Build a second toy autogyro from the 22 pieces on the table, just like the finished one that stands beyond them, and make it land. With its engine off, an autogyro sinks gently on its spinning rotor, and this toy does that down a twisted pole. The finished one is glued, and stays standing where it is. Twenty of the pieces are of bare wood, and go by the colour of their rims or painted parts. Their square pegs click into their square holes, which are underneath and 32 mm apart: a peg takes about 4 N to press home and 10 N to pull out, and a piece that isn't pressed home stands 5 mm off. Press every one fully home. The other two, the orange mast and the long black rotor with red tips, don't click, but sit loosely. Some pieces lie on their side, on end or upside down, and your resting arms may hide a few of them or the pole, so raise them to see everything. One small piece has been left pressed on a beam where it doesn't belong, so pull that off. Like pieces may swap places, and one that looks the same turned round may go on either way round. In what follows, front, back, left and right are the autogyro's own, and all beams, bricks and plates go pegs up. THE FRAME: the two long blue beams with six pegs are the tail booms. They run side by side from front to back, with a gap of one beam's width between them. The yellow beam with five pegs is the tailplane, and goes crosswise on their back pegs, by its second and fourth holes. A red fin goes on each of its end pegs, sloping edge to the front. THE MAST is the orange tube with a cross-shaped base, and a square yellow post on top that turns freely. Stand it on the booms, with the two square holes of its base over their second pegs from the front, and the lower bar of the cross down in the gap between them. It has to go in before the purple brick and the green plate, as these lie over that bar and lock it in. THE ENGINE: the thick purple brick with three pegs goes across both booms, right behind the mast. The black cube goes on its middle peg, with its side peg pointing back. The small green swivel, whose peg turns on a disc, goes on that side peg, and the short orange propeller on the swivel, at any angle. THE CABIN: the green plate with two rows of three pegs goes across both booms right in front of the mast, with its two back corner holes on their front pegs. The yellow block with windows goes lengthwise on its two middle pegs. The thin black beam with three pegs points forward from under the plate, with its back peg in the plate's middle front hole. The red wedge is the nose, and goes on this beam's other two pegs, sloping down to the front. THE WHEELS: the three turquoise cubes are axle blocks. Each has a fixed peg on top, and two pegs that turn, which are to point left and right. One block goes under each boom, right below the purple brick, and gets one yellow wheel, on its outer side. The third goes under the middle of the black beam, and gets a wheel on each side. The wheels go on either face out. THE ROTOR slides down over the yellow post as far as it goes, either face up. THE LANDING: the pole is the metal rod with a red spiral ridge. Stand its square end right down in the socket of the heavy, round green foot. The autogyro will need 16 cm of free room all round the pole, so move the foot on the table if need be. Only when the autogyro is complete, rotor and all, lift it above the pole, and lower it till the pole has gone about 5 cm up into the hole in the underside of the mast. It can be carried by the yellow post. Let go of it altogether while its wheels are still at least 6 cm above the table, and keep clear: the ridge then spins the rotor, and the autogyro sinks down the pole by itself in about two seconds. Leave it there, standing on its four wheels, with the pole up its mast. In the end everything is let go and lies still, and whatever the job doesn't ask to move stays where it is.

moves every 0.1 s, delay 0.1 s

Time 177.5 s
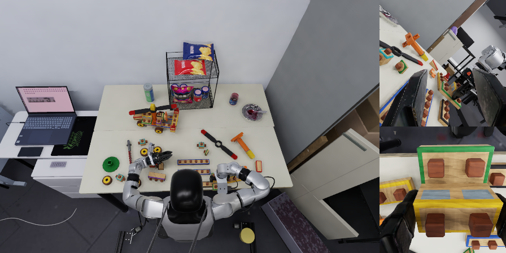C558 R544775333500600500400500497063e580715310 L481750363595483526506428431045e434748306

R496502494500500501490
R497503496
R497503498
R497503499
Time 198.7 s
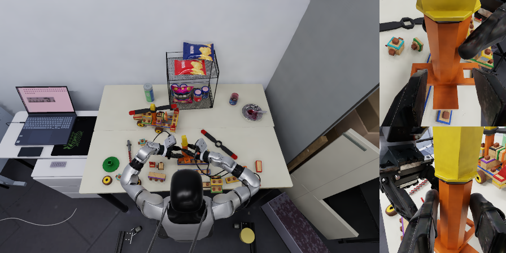C558 R497737365413521545549521585028e574728317 L496745361587548508525471408045e434731320

L506508503
L503505502
L501503501
L499502501500499501460
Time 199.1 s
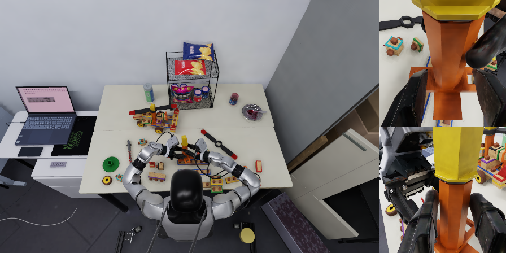C558 R497737365413521545549521585028e574728317 L498747361587549509526471408045e435732321

L499502500500500500460
L499501500500500500468
L500501500500500500473
L500501500499500500473
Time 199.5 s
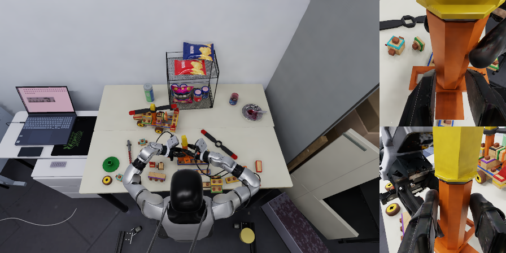C558 R497737364413521545549521585028e574728317 L498747362586550509526472408027e435732321

L500501500500500500473
R500500501500500500516
R500500501500500500516
R500500500500500500513
R500502500
R500502500
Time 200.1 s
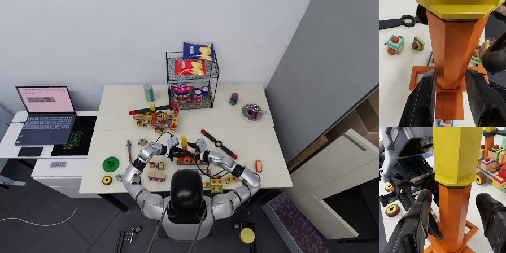C558 R497736365413521545549521585042e574727317 L498748362586550509526471408027e435732321

hold
R501502500
R505501497
R510499495
R519496490
R524492486
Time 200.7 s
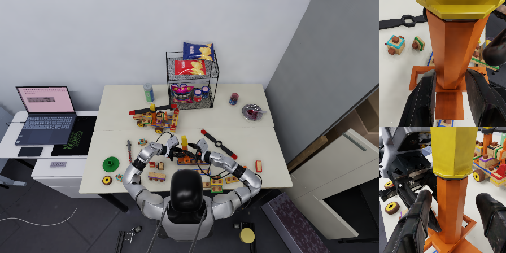C558 R500737364414522545549521584042e576726315 L498748362586550509526471408027e435732321

R524491484 L494497498
R520490484500498500500 L489494497501502501490
R521501482500498497500 L497497495504505500490
R524512480500498493500 L509502496507508500490
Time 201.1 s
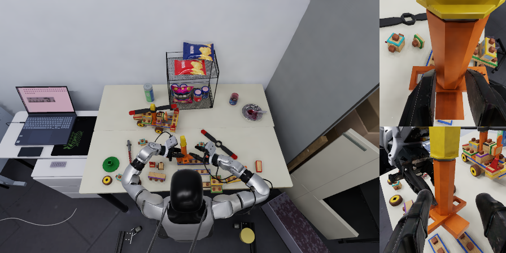C558 R509736359414524545550520584042e581720306 L496747361586550509526472408027e435732321

R525518478501498492500 L517506495509509499490
R521521480502497490527 L523512495509509499490
R518525481502497490527 L528514496510509499490
R517528482502497489515 L531516496510509499490
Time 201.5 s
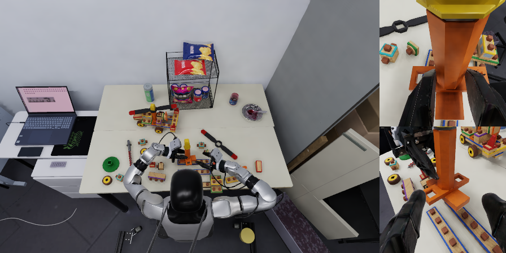C558 R518743352416533543550516585061e584713297 L503749359588548504515481403027e437734321

R512521487501498493500 L519512498507506500490
R511522488500498493500 L517515500507504500490
R512529486500498491500 L521520500507503501490
R516536484499499488500 L527522499507503500490
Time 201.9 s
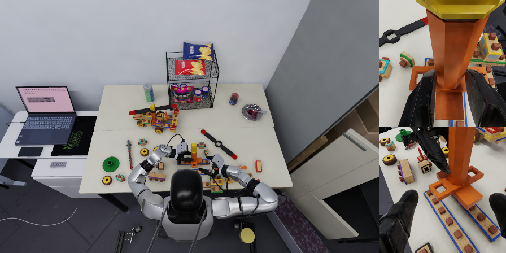C558 R522751347419541542549510587069e584710295 L511754358588547501507490401027e441738323

R512527489500499491500 L518517500506502501490
R511522490499500492500 L512517500504501502490
R510521490499500493500 L509517500503500502490
R510521489498500494500 L509517499
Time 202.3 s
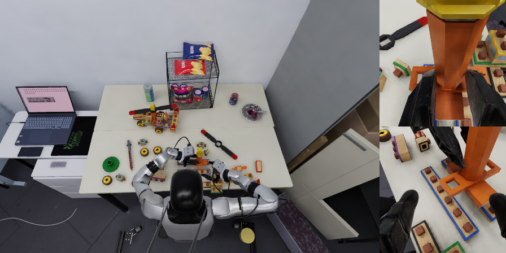C558 R526759343423549541548504587069e584710294 L518760357588548501504496400027e446742324

R509518491499500495500 L507514500502500502490
R507515492499500496500 L506511500
R506513493499500497500 L505509500
R505512493498500497500 L505507499
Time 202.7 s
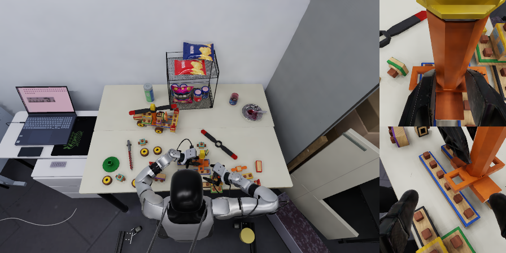C558 R528764341425553540548501588069e584710293 L520765357587550502504497400027e448743324

R505512493498500497500 L504508499501500501490
R505512493498500497500 L505508499
R506512492498500497500 L505507499
R505509494498500498500 L503505499
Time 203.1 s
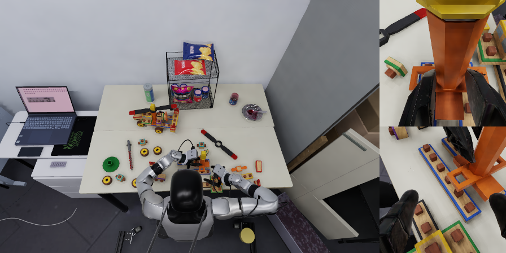C558 R530766340427555540547499588069e584711293 L522767357586551503504498400027e449744324

R503506495 L501503499
R502505496
R501505496
R501505496
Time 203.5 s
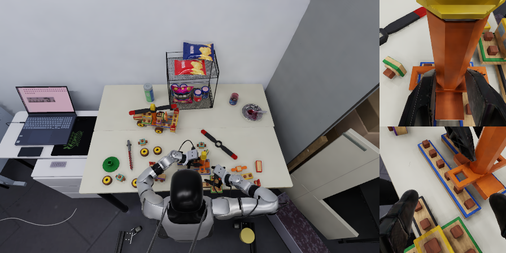C558 R530767340427556540547498588069e584711293 L522768357586551503504498400027e449745324

R502505496
R502504496
R501502497
R501501499
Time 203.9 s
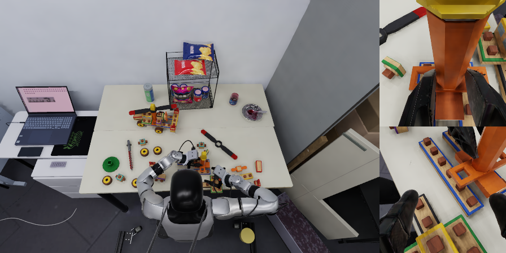C558 R531768339427556539547500588069e584711293 L522768357586551503504498400027e449745323

hold
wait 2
L500502500501501499490
L500505500502501498490
L500508501
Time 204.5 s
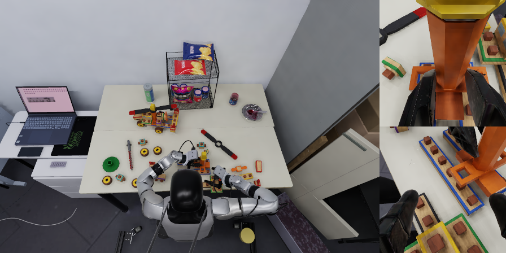C558 R531768339427557539547500588069e584711293 L522769357587550503504499400027e450745323

L500508500
L500505500
L500506500
L500507500
